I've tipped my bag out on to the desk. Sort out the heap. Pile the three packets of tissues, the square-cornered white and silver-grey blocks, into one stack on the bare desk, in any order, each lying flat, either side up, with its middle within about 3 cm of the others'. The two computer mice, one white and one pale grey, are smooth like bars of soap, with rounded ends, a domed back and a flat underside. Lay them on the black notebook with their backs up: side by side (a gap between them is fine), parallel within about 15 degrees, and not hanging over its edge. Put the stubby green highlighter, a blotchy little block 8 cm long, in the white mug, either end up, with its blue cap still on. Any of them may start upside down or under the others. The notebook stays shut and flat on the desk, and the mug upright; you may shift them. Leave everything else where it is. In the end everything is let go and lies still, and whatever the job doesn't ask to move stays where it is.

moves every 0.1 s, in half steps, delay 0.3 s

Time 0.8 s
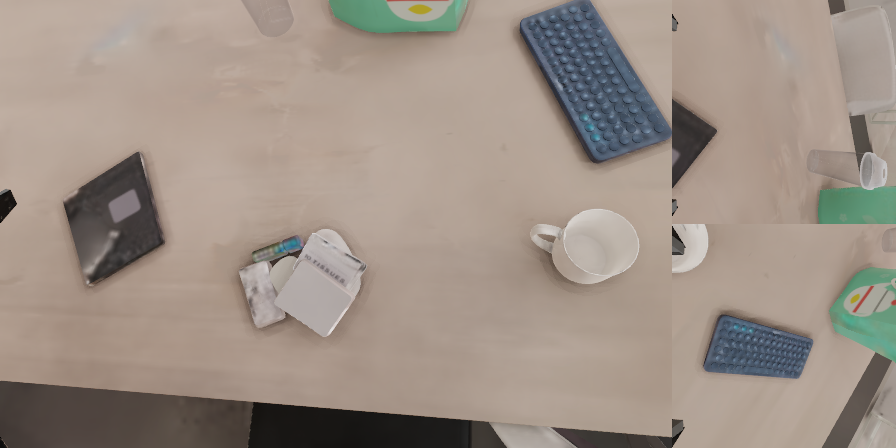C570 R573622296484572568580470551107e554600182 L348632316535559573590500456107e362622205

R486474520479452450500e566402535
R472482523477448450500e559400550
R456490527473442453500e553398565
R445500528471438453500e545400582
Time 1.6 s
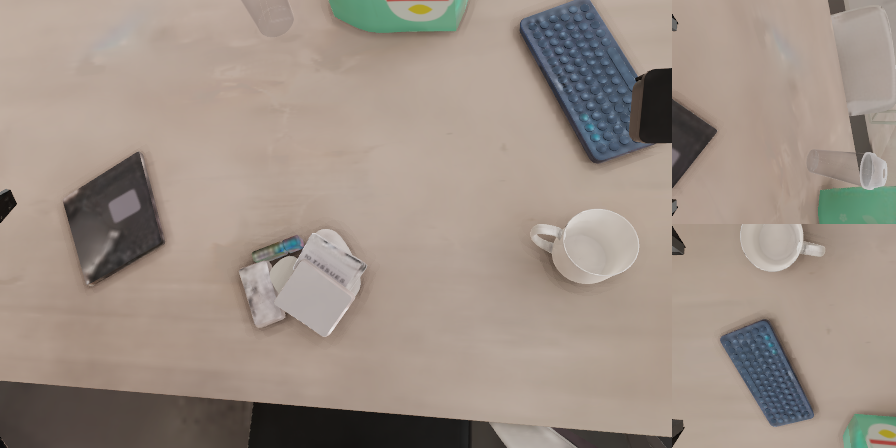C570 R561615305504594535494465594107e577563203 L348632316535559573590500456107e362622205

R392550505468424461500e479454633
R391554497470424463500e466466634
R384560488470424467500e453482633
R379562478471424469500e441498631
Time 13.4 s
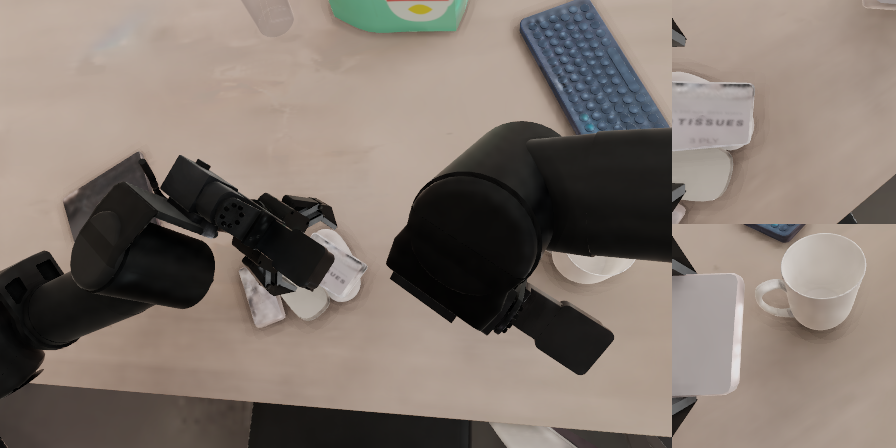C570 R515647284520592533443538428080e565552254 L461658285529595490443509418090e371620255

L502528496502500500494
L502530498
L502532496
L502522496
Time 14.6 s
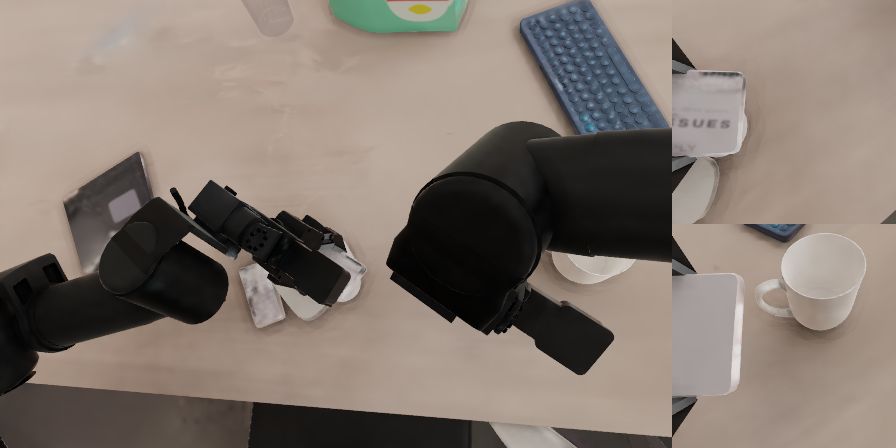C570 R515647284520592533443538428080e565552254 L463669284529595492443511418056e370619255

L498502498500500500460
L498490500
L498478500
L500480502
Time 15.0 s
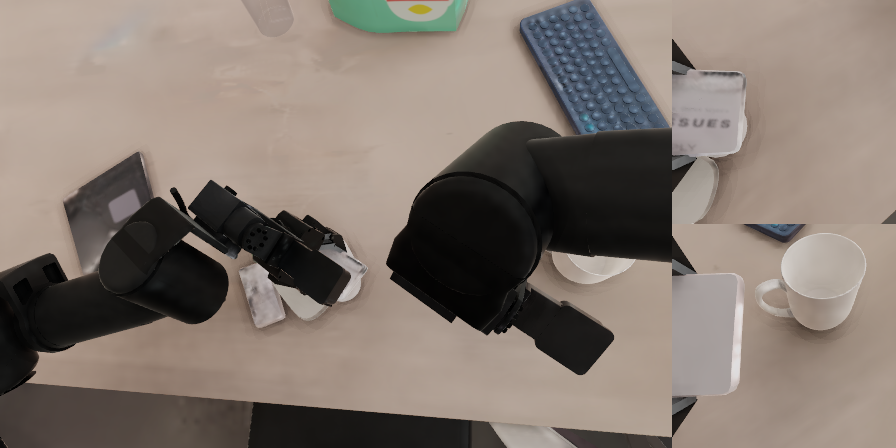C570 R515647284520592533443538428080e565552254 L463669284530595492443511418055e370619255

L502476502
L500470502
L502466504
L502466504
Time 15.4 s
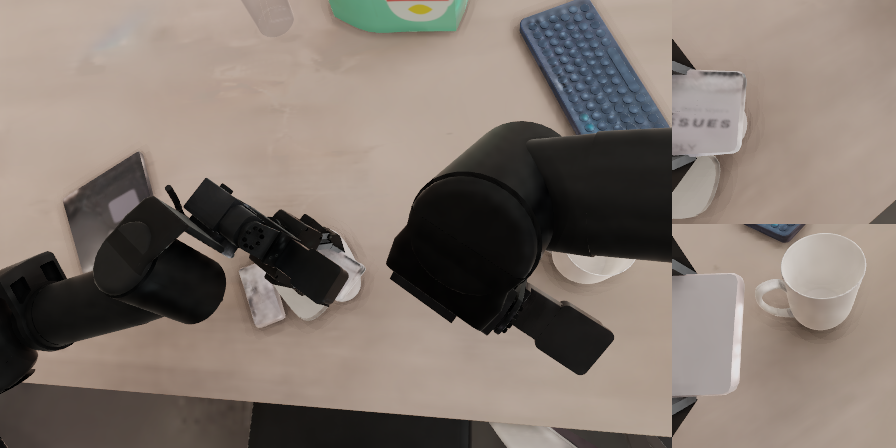C570 R515647284520592533443538428080e565552254 L462666283529595492443510418055e370619256

L502466504e497484526
L502472504e497482528
L500486504
L502494502
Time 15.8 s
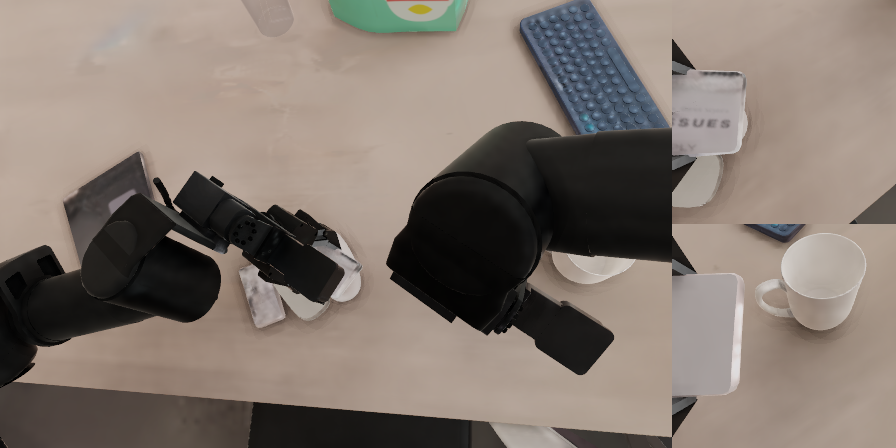C570 R515647284520592533443538428080e565552254 L462660283529595491444510418055e370618258

hold
L502496500
hold
hold
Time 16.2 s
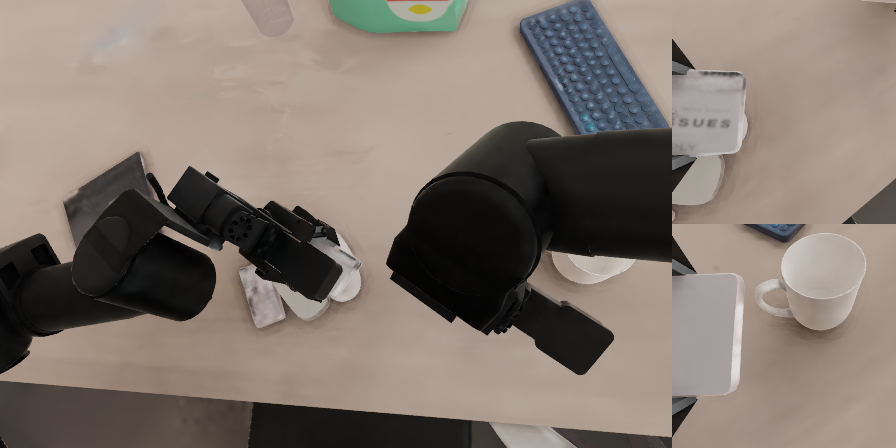C570 R515647284520592533443538428080e565552254 L462658284529595492443511418055e370616260

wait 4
L497504510498500502490e501496506
L486516540497502506490e500486520
L474524577495502511490e500472538
L459520613495500513490e499460552
L451506634493496509490e498450559
L450488640492492503490e496446557
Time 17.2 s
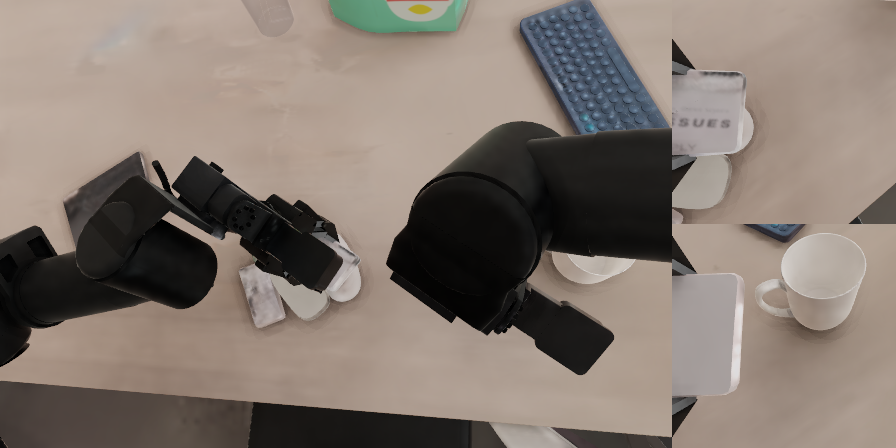C570 R515647284520592533443538428080e565552254 L460661290526596488441506420055e370613264

L455472631494490499490e497446551
L465468606495490494490e498454538
L477474569497492494490e498470524
L487488531e499488510
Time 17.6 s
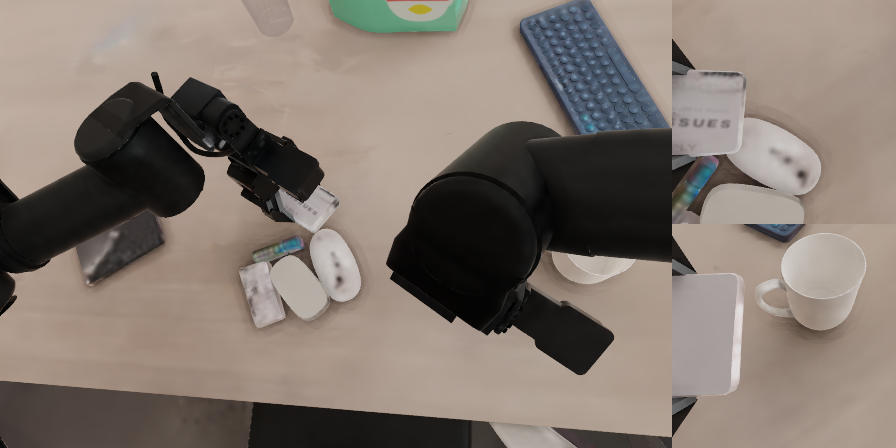C570 R515647284520592533443538428080e565552254 L452660314523596482443499418055e370604274

L497498508
hold
hold
hold
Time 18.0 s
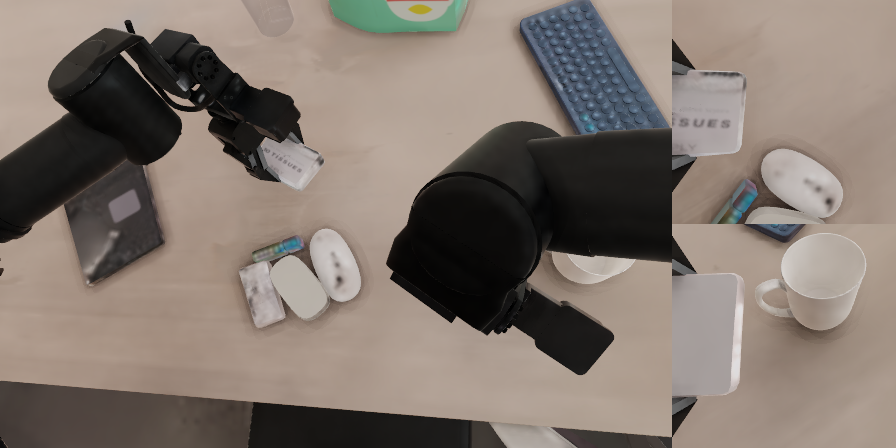C570 R515647284520592533443538428080e565552254 L449657323526595482446499416055e369600278

L500512500
L500524500
L500530498
L502526498
L502526498
L502530498
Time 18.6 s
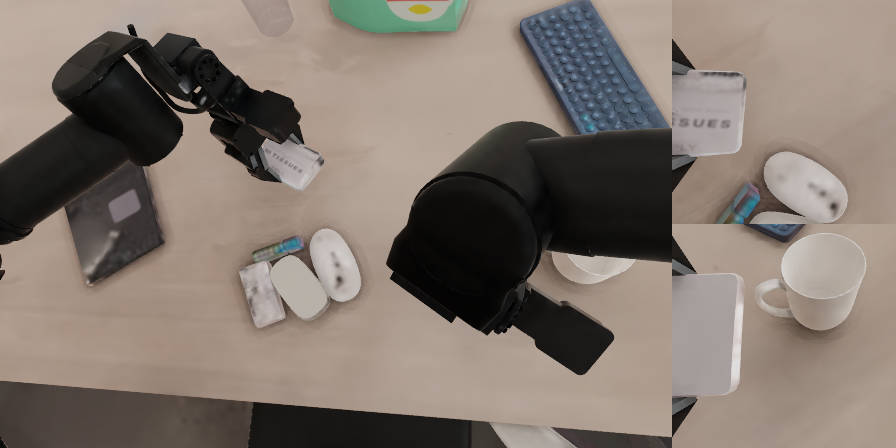C570 R515647284520592533443538428080e565552254 L448660323527595482446499416055e370600277

L500532496498498500490
L500526496
L502526496
L504530498
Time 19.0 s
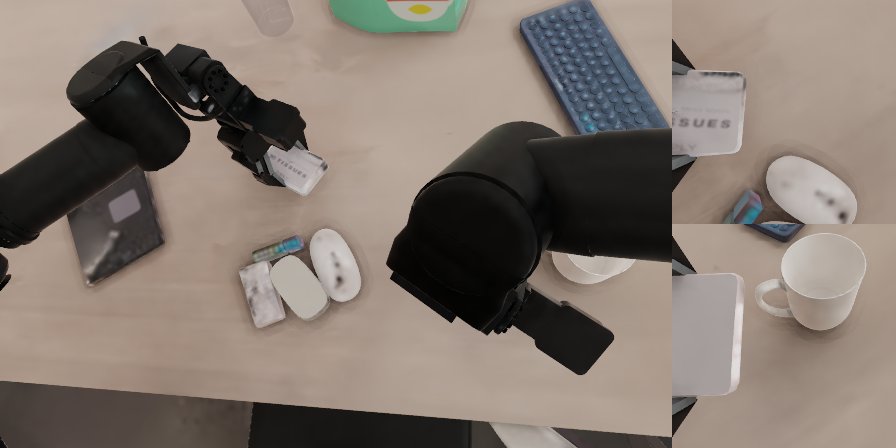C570 R515647284520592533443538428080e565552254 L448666323527595482447499415055e371602277

L502534496
L500522496
L500522498
L502526500
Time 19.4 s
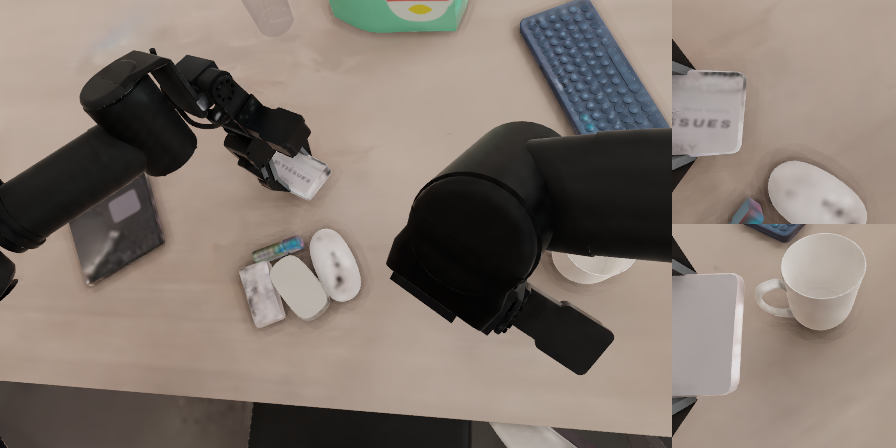C570 R515647284520592533443538428080e565552254 L449671323527595482447499415055e372603276

L502526496
L502522496
L502520498
L500514498498500502521
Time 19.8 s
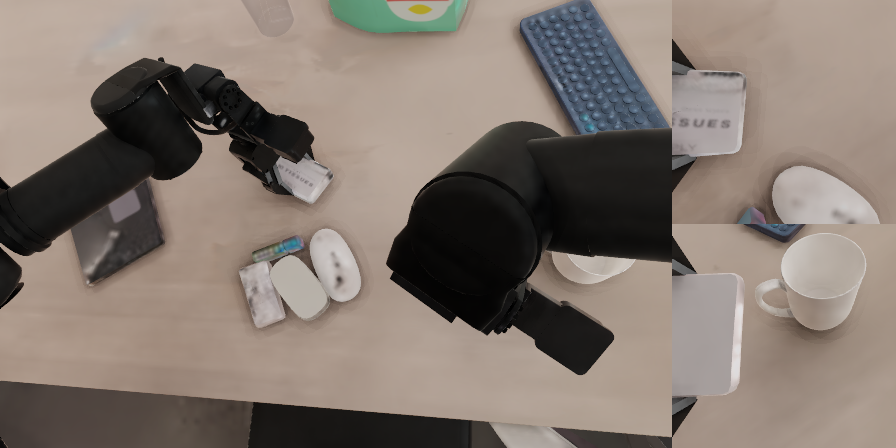C570 R515647284520592533443538428080e565552254 L448675323527595482447499415055e373604275

L500508496498500502521
L500506496500500502518
L500502498500500500506
hold
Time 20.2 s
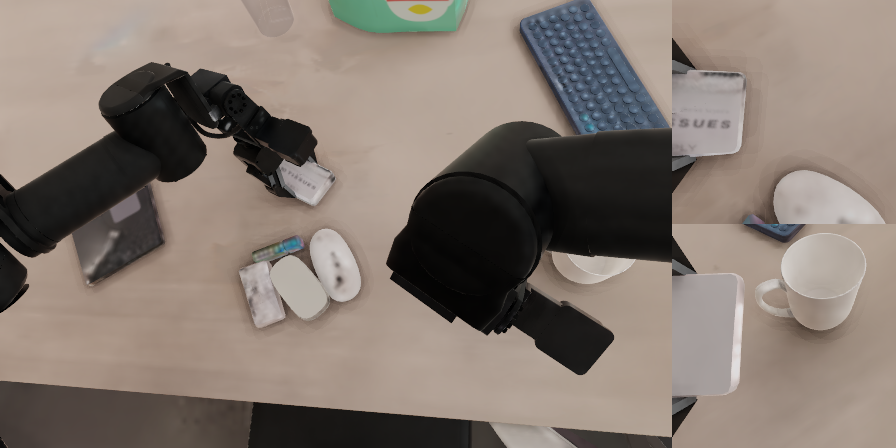C570 R515647284520592533443538428080e565552254 L449678323526595482447498415070e374605275

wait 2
L500488500
L500476500
L500468502
L498466504
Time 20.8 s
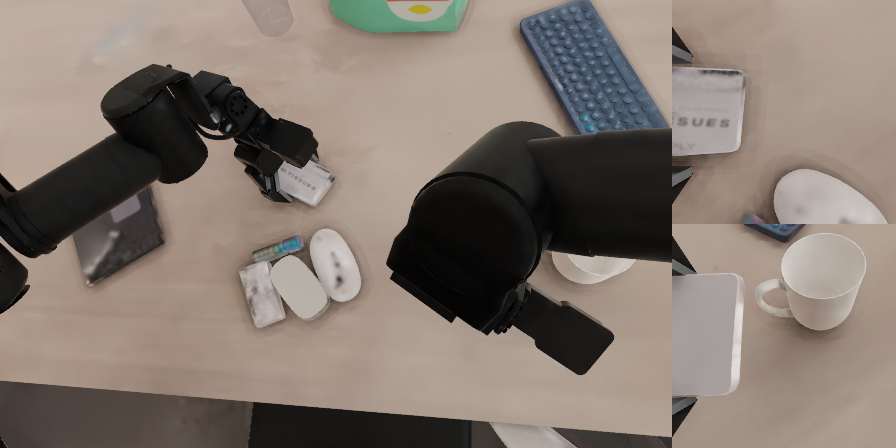C570 R515647284520592533443538428080e565552254 L449678323526595481447498415075e374605275

L498468502
L498476502
L494478503500500500515
L486476503500500500515
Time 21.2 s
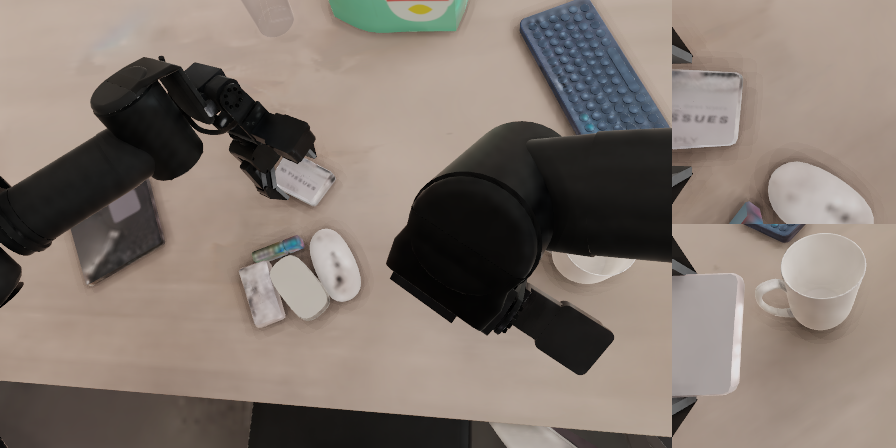C570 R515647284520592533443538428080e565552254 L449672322526595481447498415075e373604276

L483472506502500500511
L482472504
L484472504
L482472504
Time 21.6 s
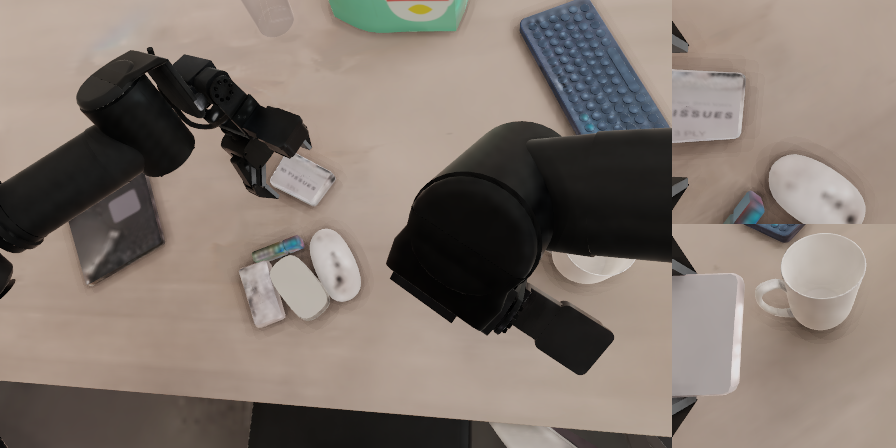C570 R515647284520592533443538428080e565552254 L447667323526595481447498415090e370602276

L486476503
L482482504500500500505
L476484502500500500505
L470484505
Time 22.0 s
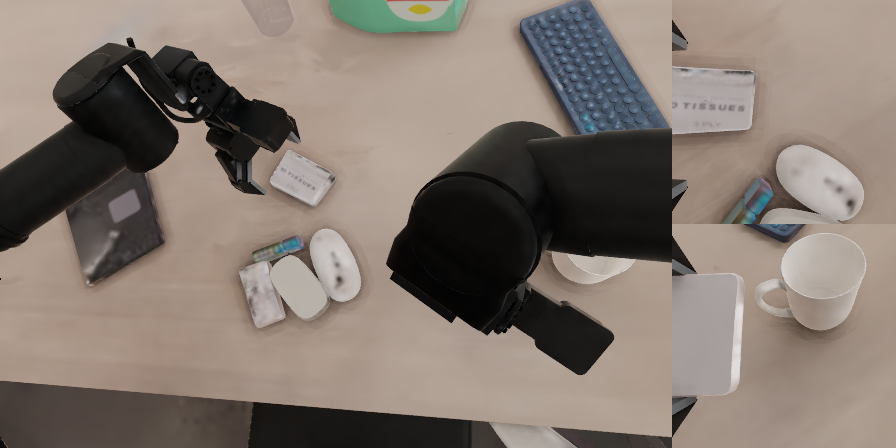C570 R515647284520592533443538428080e565552254 L444663323526595482447498415090e367601276

L472486505
L472486503
L470486503
L470486503
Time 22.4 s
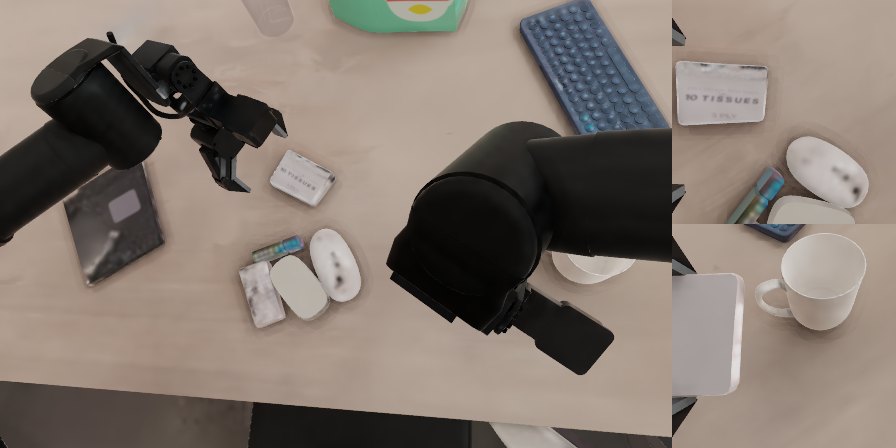C570 R515647284520592533443538428080e565552254 L439660323526595481447498415094e363599275

L480490500
L480490500
L476488500e478482500
L470486503e474480499
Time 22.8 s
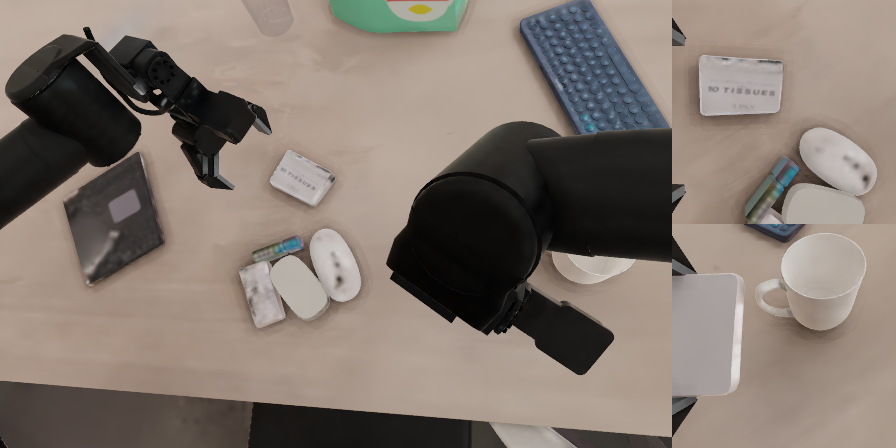C570 R515647284520592533443538428080e565552254 L434658324526595482447498415094e359597274

L470484505
L472486503
L472486503
L472484503
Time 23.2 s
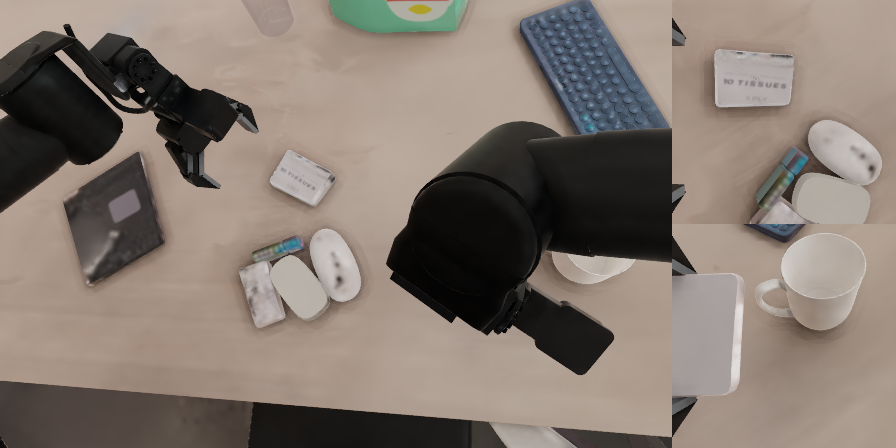C570 R515647284520592533443538428080e565552254 L429656323526595481447498415094e355595273

L480488502
L478488502500500500508
L476486500500500500508
L470486503500500500506
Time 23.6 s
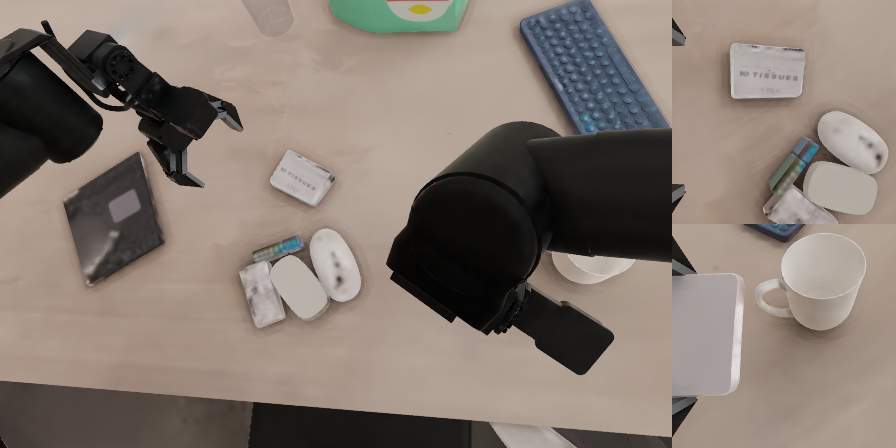C570 R515647284520592533443538428080e565552254 L424653324526595482447498415094e351593272

L472486503
L470486503e478478496
L472484503e478476496
L472486505
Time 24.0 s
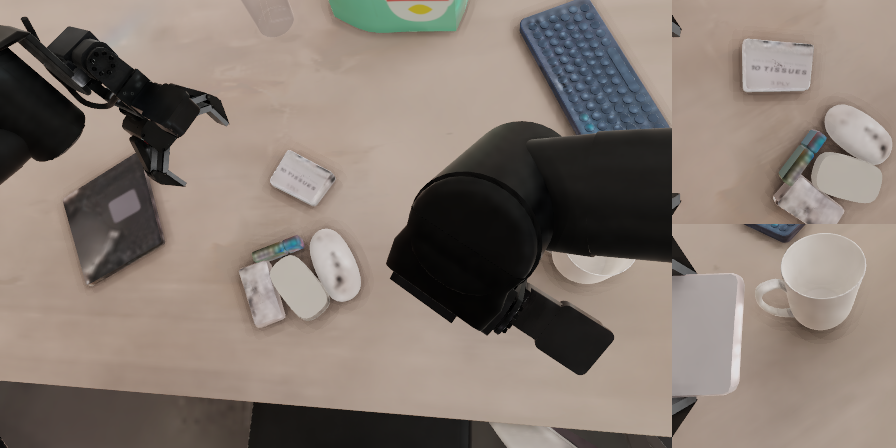C570 R515647284520592533443538428080e565552254 L419651324526595481446498416102e348591271

L480490502
L480490502502500500505
L482488502502500500505
L480490502
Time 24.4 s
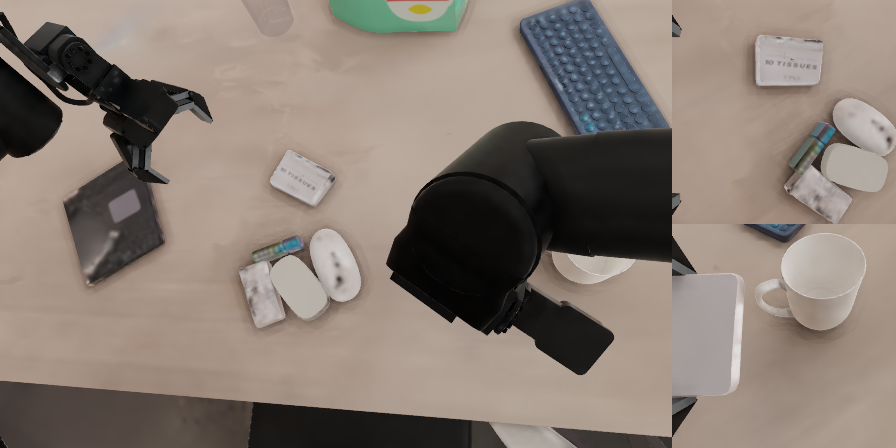C570 R515647284520592533443538428080e565552254 L414649324526595481447498416102e344588270

L484490502
L484492502
L486492501
L486492501
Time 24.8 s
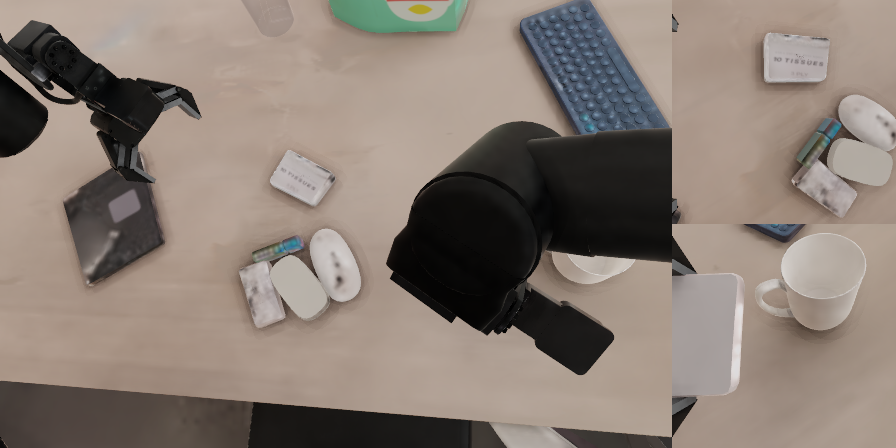C570 R515647284520592533443538428080e565552254 L411647324526595482447498415107e342587268

L488492501
L490492501e492484501
L490494501e492482503
L488494503
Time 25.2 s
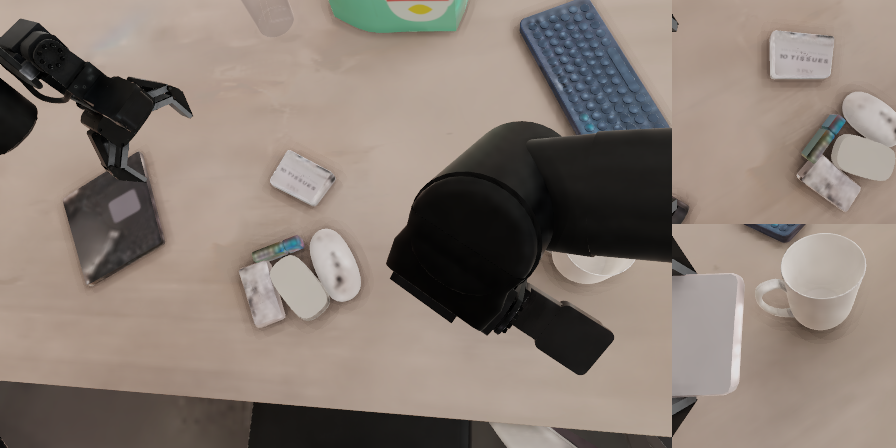C570 R515647284520592533443538428080e565552254 L408646324526595482447498415106e341586268

L490494501
L490494501
L488494501
L490494501
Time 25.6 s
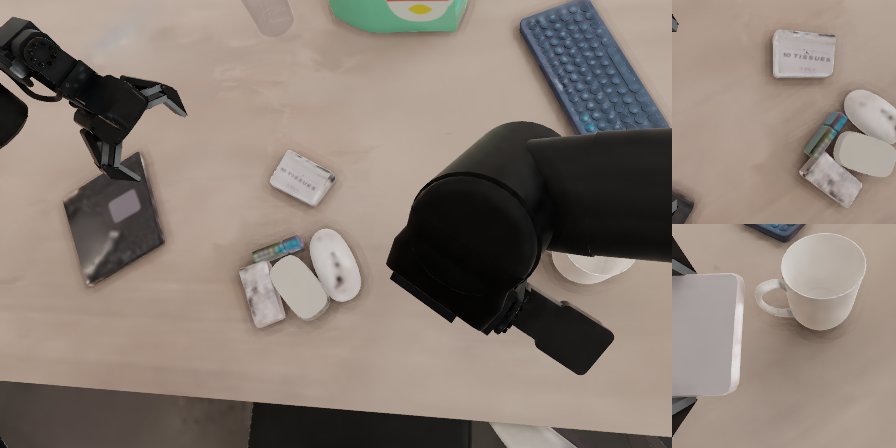C570 R515647284520592533443538428080e565552254 L407645324526595482447498416106e339584268

L488492503
L490492503
L490494503
L494496501
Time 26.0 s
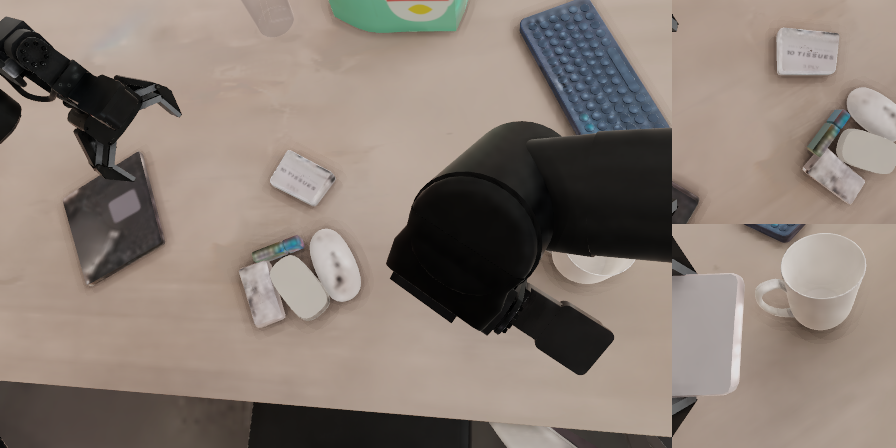C570 R515647284520592533443538428080e565552254 L405644324526595481446498416107e339583267

L496498500
hold
hold
hold
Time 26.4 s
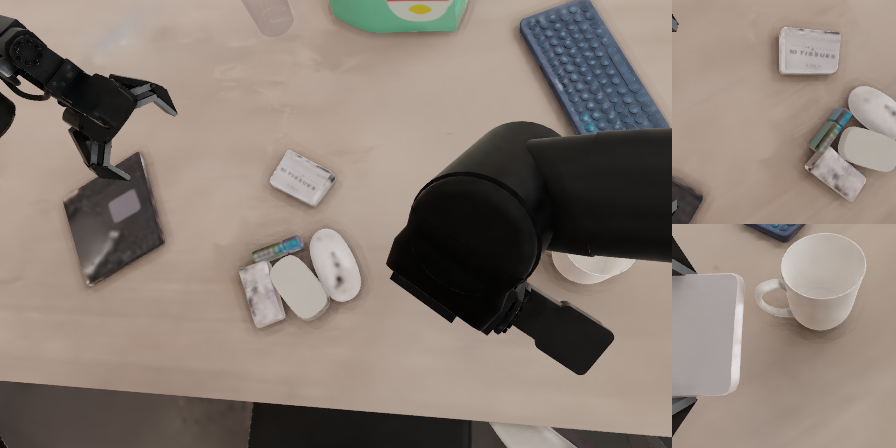C570 R515647284520592533443538428080e565552254 L404644324526595482446499416107e338582267

R498502504e497500506
R492508521e488502517
R484516544498496500490e475504533
R472522563496494502490e463506546
R460524579496494504490e451508555
R443526590497494506490e440512562
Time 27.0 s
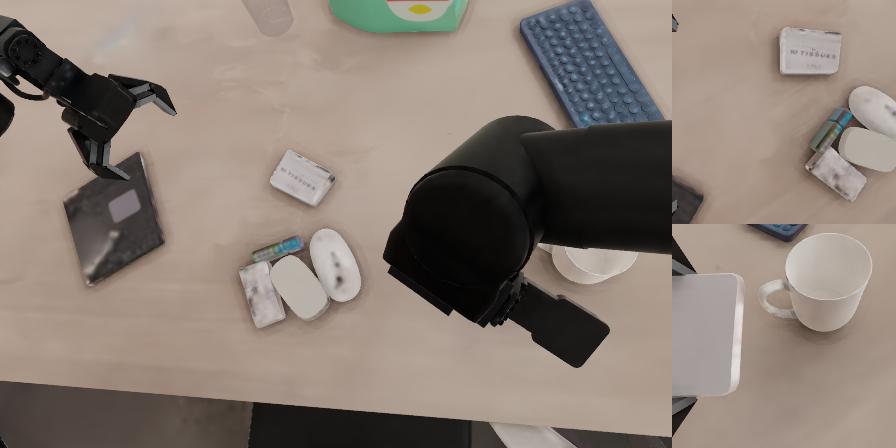C570 R514649288520593532443537426080e562552258 L404644324526595482447499416107e338582267

R427526596495492509490e428518566
R411526594493492511490e418522565
R396524587491492511490e410526562
R383522576489494513490e403530556
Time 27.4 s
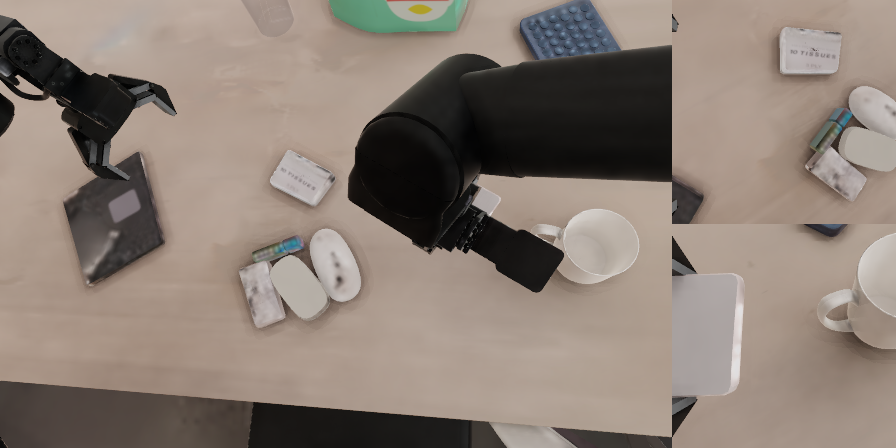C570 R503654305513595529446532422080e551554269 L404644324526595482447499416107e338582267

R374518565488496517490e400532546
R372514549486496518490e403532536
R373510533486496518490e404530528
R379508518486498518490e411528519
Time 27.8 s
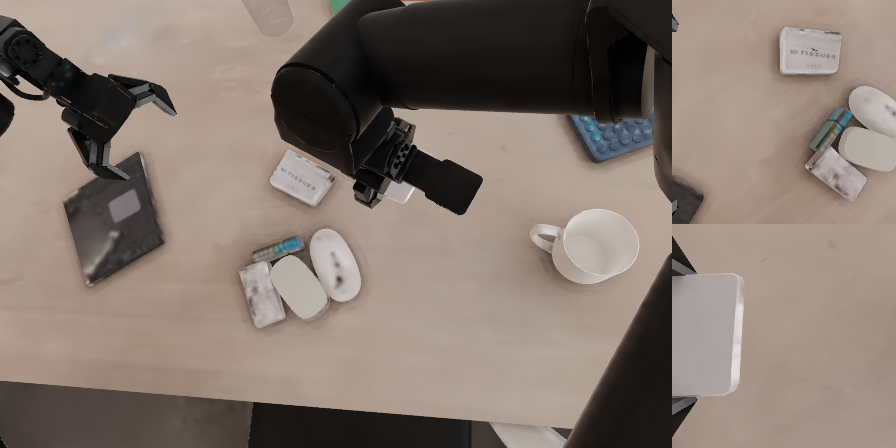C570 R480658320502598522447520417080e533559280 L404644324526595482447499416107e338582267

R394506509486500516490e421524512
R412504501487500513490e434520507
R434502499489500511490e452516503
R462502498493500507490e470510501
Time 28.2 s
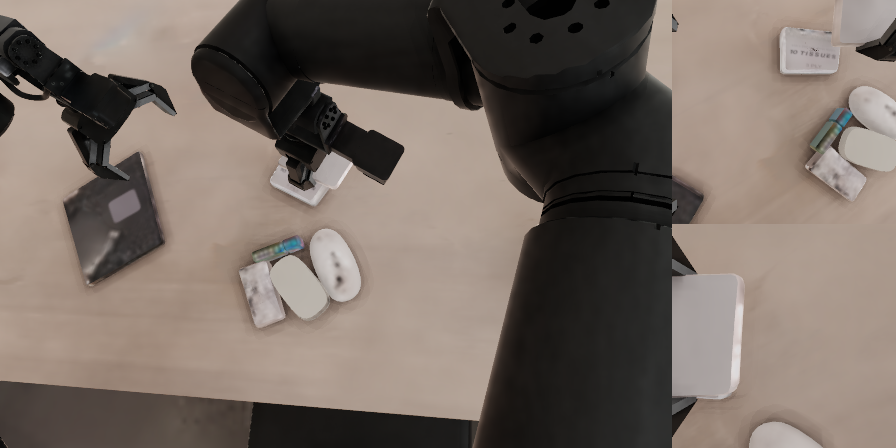C570 R456659325490599511448504415080e516564285 L404644324526595482447499416107e338582267

R486500499e488504499
R496500498
hold
hold
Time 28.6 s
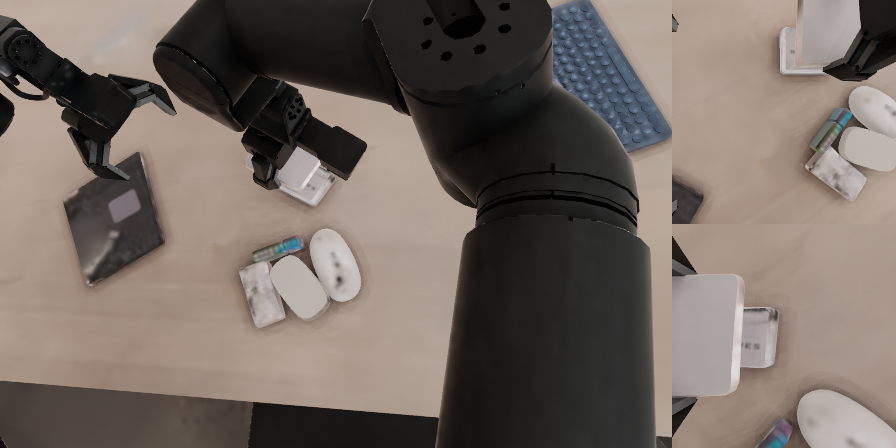C570 R447659325485599506448497415080e508567285 L404644324526595482447499416107e338582267

hold
R500520498
R500540498498498498490
R499548494
R500546496
R502542498
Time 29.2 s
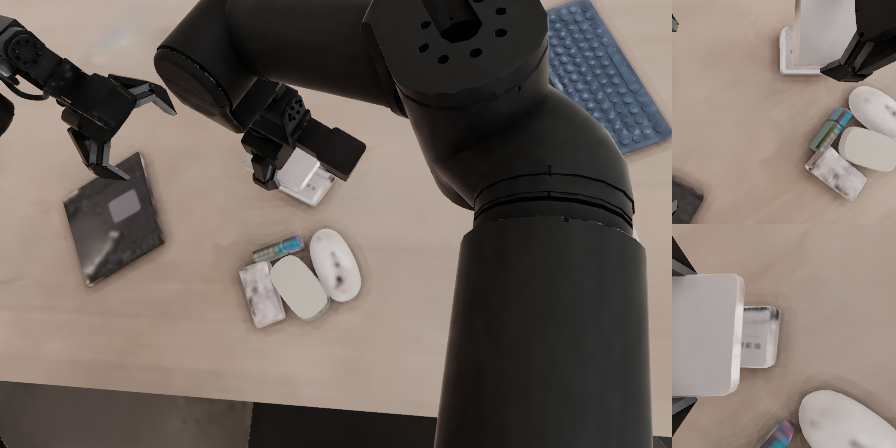C570 R447663325485599505448497414080e507568285 L404644324526595482447499416107e338582267

R502538498
R500528498
R500522498e497524494
R500512498500500500517e501518494
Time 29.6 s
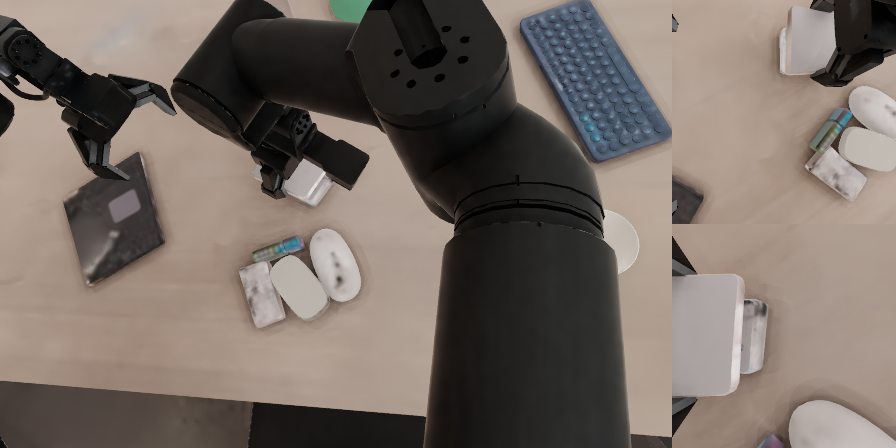C570 R447671324485599505449497414080e505572284 L404644324526595482447499416107e338582267

R497506494498500502517
R500500498500500500515
R498500500500500500505
hold
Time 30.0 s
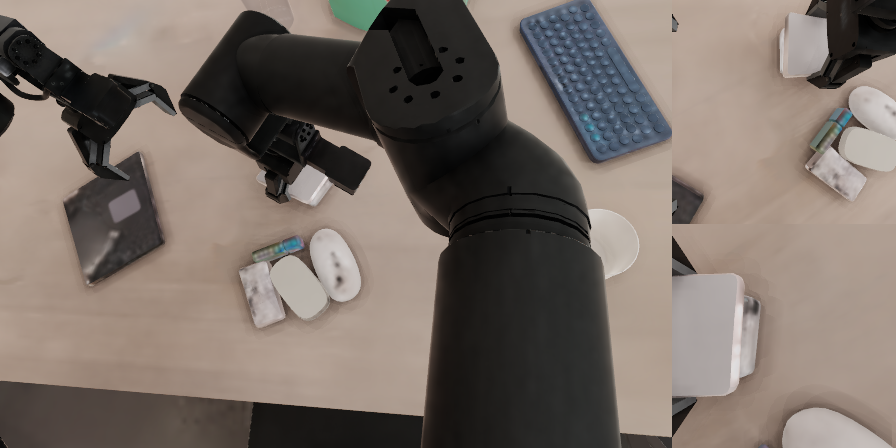C570 R447674324486599505449497414091e504575283 L404644324526595482447499416107e338582267

hold
hold
R500470500
R500440500
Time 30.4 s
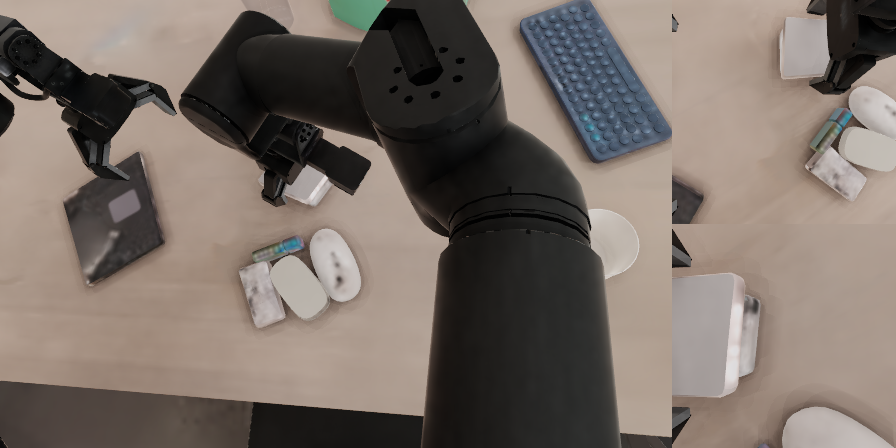C570 R447674324486599505449497414096e504575284 L404644324526595482447499416107e338582267

R498410504502500502511
R498398504502500502511
R499434506502500502509
R499476506
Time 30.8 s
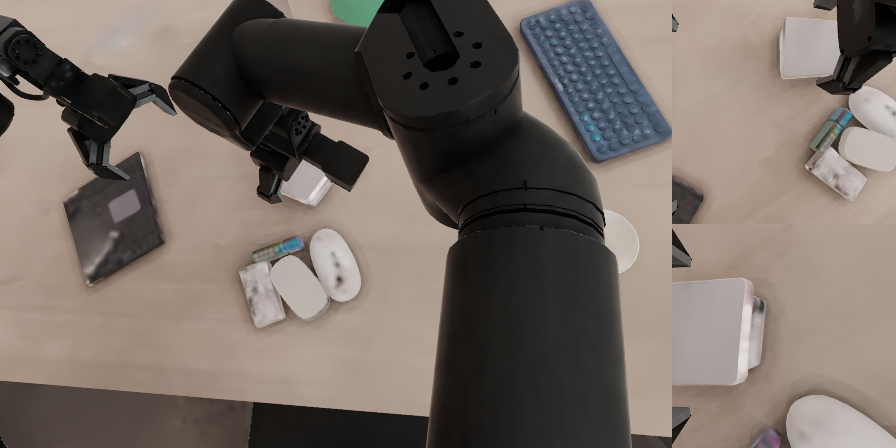C570 R447664323486599504449496414098e506571284 L404644324526595482447499416107e338582267

hold
hold
hold
R498502498e496500500
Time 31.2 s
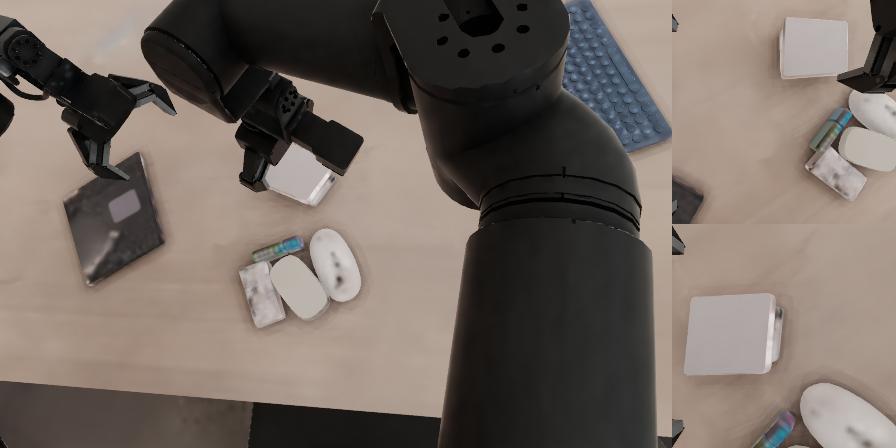C570 R447656324485599506448497414107e509567285 L404644324526595482447499416107e338582267

R493508493502498500500e500506500
R488516483506498501500e508514497
R481524470506498503500e516522494
R478528462509498505500e519530492
R475528454511500507500e525536489
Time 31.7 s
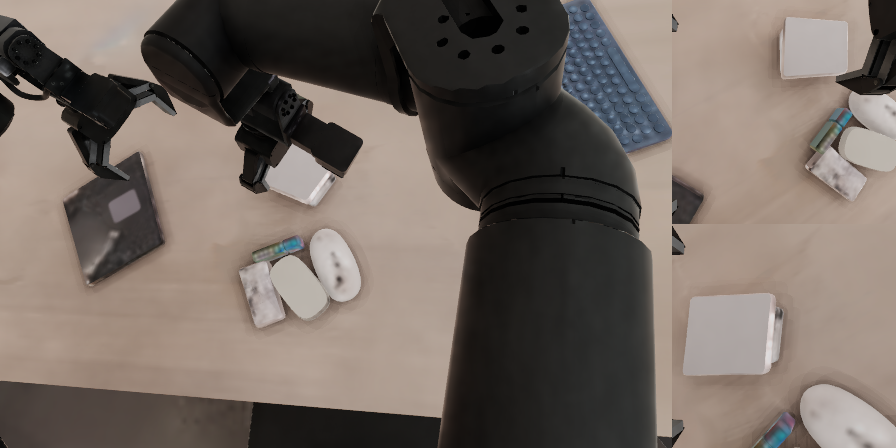C570 R446657323485599508449499414107e510568285 L404644324526595482447499416107e338582267

R474526444509504507500e527540485
R475520436509506507500e526542483
R479516430509508507500e530542481
R486510425509510505500e530542479
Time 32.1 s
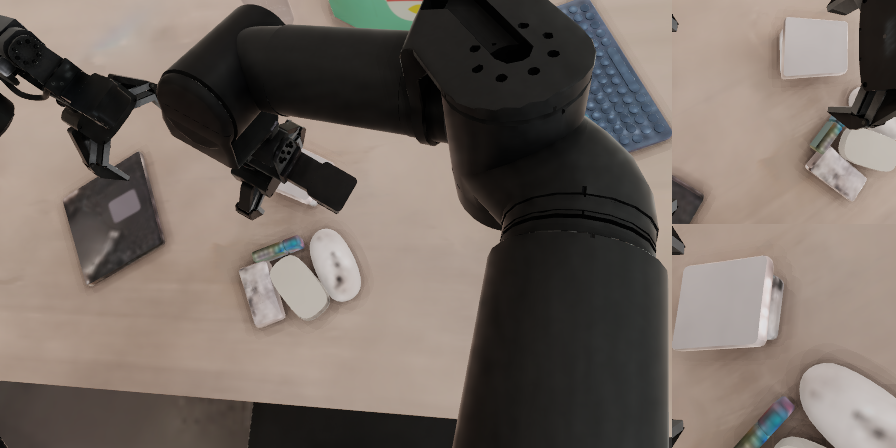C570 R442662315482597516448505415107e515574283 L404644324526595482447499416107e338582267

R494506422506512503500e530542477
R500500422504512502500e530542475
R506494423504514500500e527540473
R513490426502514498500e525536473
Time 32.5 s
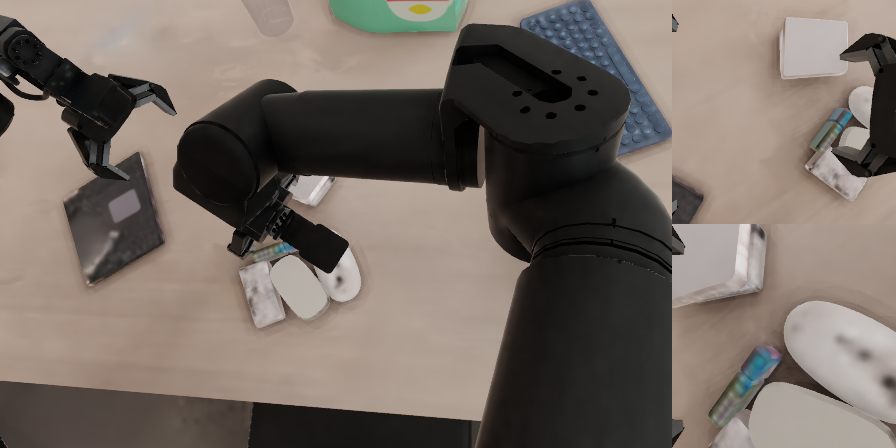C570 R439664302481595525441509420107e521582279 L404644324526595482447499416107e338582267

R517490430500512498500e524530475
R520488440500512496500e522526478
R519490450500510496500e516522480
R514492462500508498500e512516485
